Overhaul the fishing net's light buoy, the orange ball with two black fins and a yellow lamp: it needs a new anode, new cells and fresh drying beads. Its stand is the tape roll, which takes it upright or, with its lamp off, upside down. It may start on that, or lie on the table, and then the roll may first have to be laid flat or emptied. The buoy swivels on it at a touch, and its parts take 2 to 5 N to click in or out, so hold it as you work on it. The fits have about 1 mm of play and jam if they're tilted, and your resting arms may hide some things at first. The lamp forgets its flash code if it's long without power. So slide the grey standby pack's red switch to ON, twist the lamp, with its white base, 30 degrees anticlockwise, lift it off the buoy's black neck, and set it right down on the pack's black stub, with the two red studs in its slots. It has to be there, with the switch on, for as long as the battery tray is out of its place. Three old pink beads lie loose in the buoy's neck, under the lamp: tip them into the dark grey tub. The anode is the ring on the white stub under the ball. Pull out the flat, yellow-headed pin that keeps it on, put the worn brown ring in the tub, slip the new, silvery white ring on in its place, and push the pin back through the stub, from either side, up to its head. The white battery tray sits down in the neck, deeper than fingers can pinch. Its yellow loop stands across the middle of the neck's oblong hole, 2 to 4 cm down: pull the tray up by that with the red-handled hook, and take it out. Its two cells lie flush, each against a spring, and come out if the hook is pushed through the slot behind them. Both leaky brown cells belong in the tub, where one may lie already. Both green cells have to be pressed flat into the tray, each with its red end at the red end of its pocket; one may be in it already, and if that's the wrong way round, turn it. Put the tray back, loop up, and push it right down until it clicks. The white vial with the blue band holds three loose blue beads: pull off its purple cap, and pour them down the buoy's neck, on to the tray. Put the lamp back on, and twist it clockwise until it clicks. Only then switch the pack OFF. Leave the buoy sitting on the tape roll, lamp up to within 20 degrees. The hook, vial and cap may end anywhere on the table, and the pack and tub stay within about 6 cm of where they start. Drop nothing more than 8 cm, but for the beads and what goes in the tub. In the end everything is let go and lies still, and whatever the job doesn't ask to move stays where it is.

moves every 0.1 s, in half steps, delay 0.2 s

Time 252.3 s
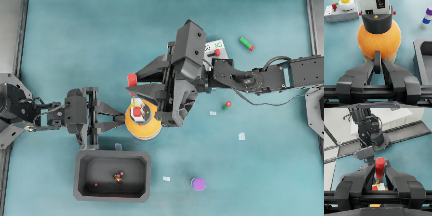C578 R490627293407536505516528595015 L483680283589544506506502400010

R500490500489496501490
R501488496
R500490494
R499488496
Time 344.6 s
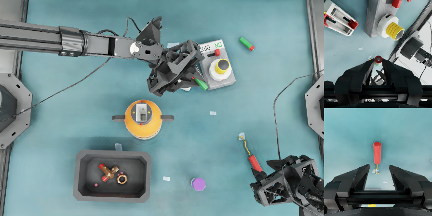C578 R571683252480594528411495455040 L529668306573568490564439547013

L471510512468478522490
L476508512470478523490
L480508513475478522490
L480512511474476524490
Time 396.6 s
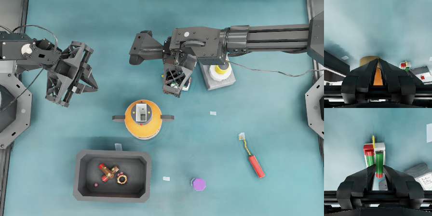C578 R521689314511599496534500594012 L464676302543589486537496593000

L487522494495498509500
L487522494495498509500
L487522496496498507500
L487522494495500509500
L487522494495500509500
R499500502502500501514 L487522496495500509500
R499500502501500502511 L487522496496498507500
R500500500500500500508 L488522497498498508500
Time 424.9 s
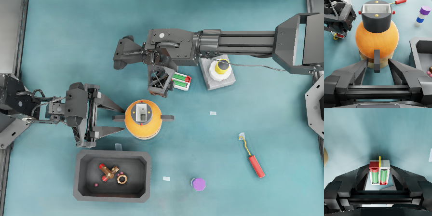C578 R513692315520598494527500596037 L482679282588547498499496400039

L501500502500500500461
L502500501500500500461
L502500501500500500475
L500502500500500500492
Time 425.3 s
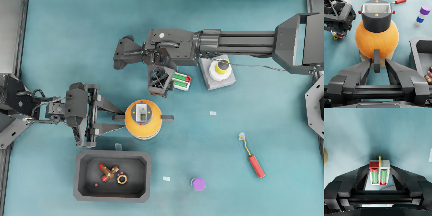C578 R513692315520598494527500596037 L482679282588547498500496400009

L500502500500500500491
L500502500500500500491
hold
hold
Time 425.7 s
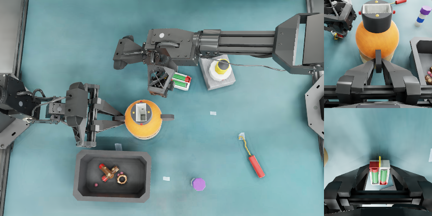C578 R513692315520598494527500596037 L482679282588547498500496400009

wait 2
R497472497503500518490
R493444494507498533490
R490420491510498545490
R486406490511496549490
R487406488510496551490
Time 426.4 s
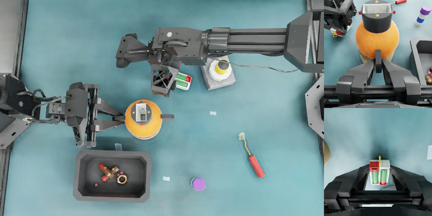C578 R512685314503600497527502596037 L482679282588547498500496400009

R489410488511496549490
R490412491509496548490
R490412491509496548490
R491414489511496549490
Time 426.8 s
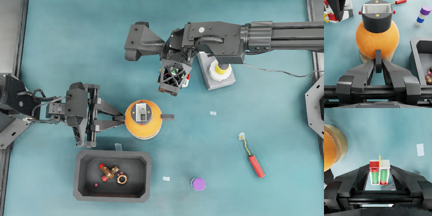C578 R511673313478598502525503597037 L482679282588547498500496400009

R491414489510496551490
R491416487511496549490
R489414486509496548490
R488420484509494548490
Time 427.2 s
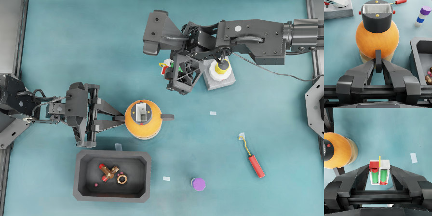C578 R509659312451587507522505598037 L482679282588547498500496400009

R485422479509494548490
R481430472509492548490
R479434465509490548490
R472444462507490546490
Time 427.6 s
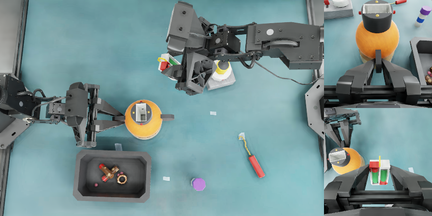C578 R507646309429570509517505598037 L482679282588547498500496400009

R467450463504492543490
R467478449503488532490
R470506431504484522490
R473526421504482514490
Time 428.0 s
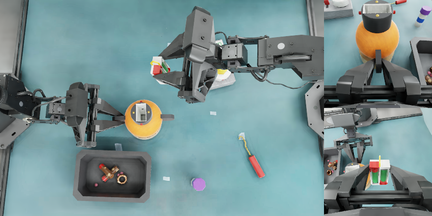C578 R502638303413549506510506599037 L482679282588547498500496400009

R472514440503488518490
R472492460500494523490
R472492469500496523490
R474506469501494519490
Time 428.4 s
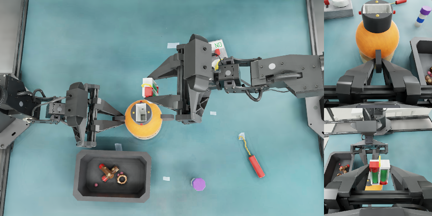C578 R497638291408539499500504600037 L482679282588547498500496400009

R479512465500494515490
R484514464500492513490
R488512476500494508490
R494516486
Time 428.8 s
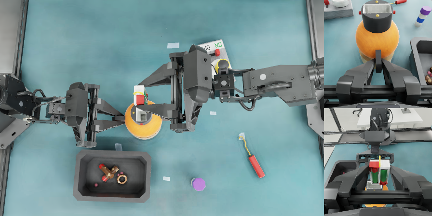C578 R493638286404529496497504600037 L482679282588547498500496400009

R496522493
R498526493
R498526491
R498524491
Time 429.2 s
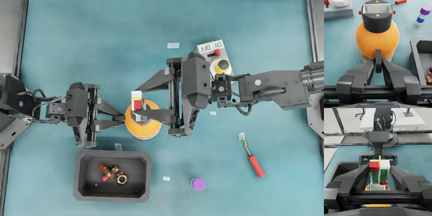C578 R492640286404528495496504600037 L482679283588547498500496400009

R500522494
R500514494
R500512494
R500512494
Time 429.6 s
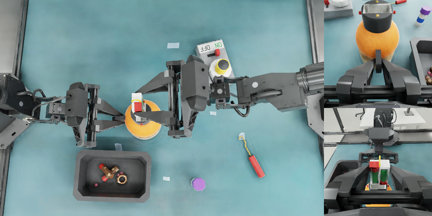C578 R492642285404528495496504600037 L482679283588547498500496400009

R500508494
R500510494
R499508496
R500510494
R499510496
R500510494
R500510494
R500510494
R499510496
R499506496
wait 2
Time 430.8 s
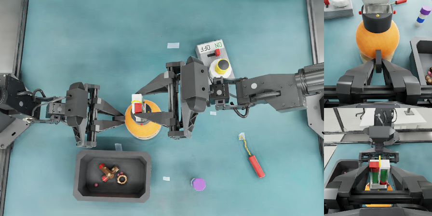C578 R492643285404528495496504600037 L482679283588547498500496400009

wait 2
R501504498
R501508498
R501510498
R501512498
R501514498
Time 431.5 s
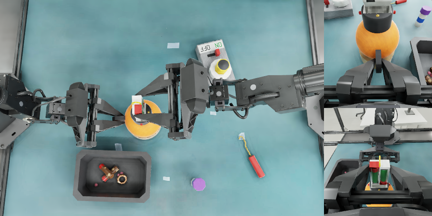C578 R492644285404528495496504600037 L482679283588547498500496400009

R500514500
R500514500
R500512500
R500516500
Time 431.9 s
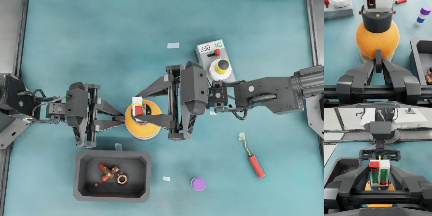C578 R492646284404528495496504600037 L482679283588547498500496400009

R500516500
R502518499
R502518499
R501514498
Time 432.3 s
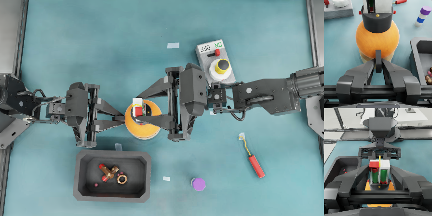C578 R493649284404528495496504600037 L482679283588547498500496400009

R500516500
R500518500
R500516500
R501514498
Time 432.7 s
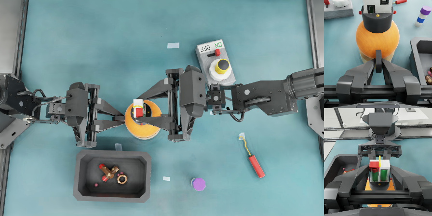C578 R493651284404528495496504600037 L482679283588547498500496400009

R501516498
R502516499
R502516499
R501516498
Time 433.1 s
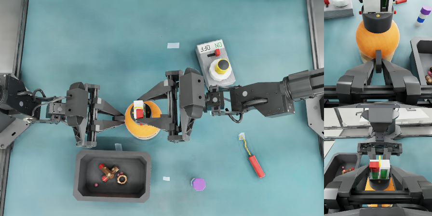C578 R493654284404528495496504600037 L482680283588547498500496400009

R500516500
R502510501
R502504501
hold
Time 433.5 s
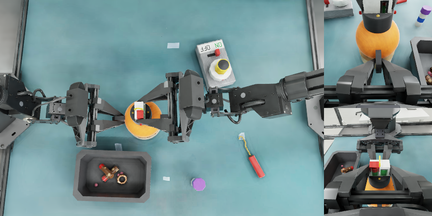C578 R493656284404528495496504600037 L482680283588547498500496400009

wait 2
R501500498502500501518
R500500500502500501518
R500502500500500500515
hold
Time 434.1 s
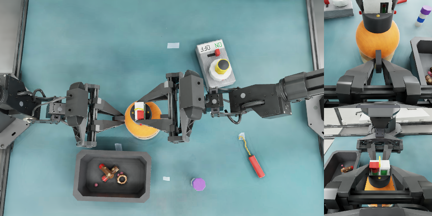C578 R493656284404527495496504600052 L482680283588547498500496400009

hold
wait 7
R525488501
R547476503
R566460511507500498500
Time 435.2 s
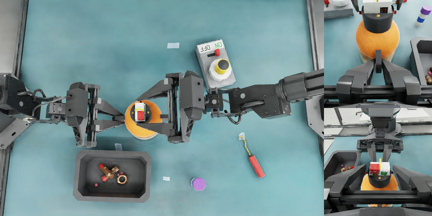C578 R494657284404529495496504600054 L482680283588547498500496400009

R572452517512498495500
R549466512509498497500
R551472519517496492500
R563476527527496485500
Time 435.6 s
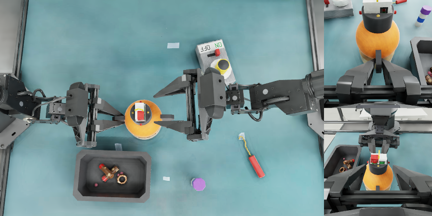C578 R504651285405531494494500600054 L482680283588547498500496400009

R551478525522496488500
R553484511520492487500
R564492502526488483500
R574488489532482482500
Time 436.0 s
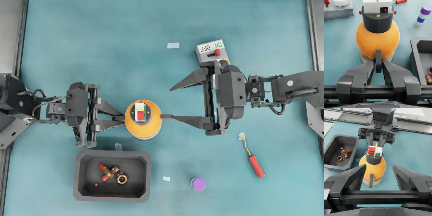C578 R515649288409540495488484598054 L482680283588547498500496400009

R578486477534478485500
R552492478520484489500
R550508479515488484500
R556522485515484477500
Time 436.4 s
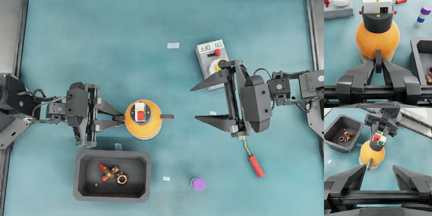C578 R526646285412548493476468592054 L482680283588547498500496400009

R543518490511488484500
R519508493504494493500
R506504495
R502502499
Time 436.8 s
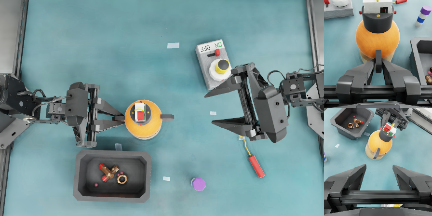C578 R532648284417555491467465588054 L482680283588547498500496400009

hold
R501504498
R501504498
R501504498
R501504498
R501504498
R501504498
R501504498
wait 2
R507502496503498497500
R515500490507494496500
R519494487512492495500
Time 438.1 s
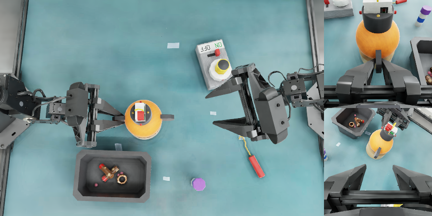C578 R533649283418557490466465587054 L482680283588547498500496400009

R520490487513492498500
R521490485515490498500
R520488487517490499500
R532496482523484494500
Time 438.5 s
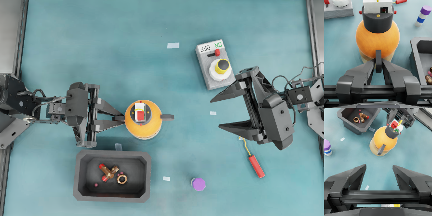C578 R536649281421560490460462584054 L482680283588547498500496400009

R544502478526478489500
R550508473527474487500
R548512472527474485500
R543516473528474483500
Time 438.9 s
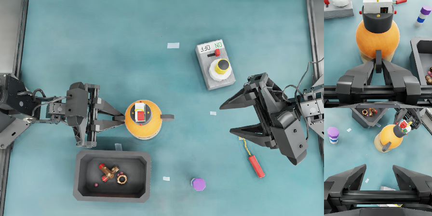C578 R544650276427567490446452569054 L482680283588547498500496400009

R541520475528474483500
R537522473528472483500
R533522474528472481500
R528524475528474481500
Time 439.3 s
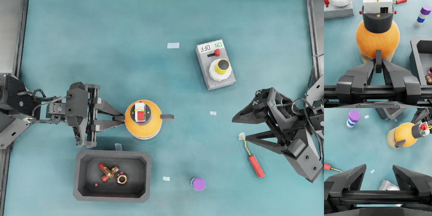C578 R551654272436576490432449553054 L482679283588547498500496400009

R524524474529474479500
R518524474529474479500
R518524476527474481500
R516524475528474481500
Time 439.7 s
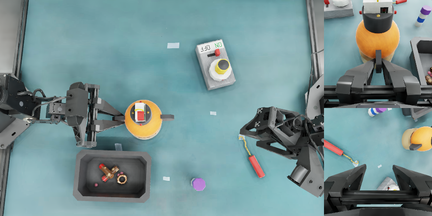C578 R557660267449586495418452531054 L482679283588547498500496400009

R516524475528474481500
R516524475528474481500
R513524477528476481500
R513522477530476484500
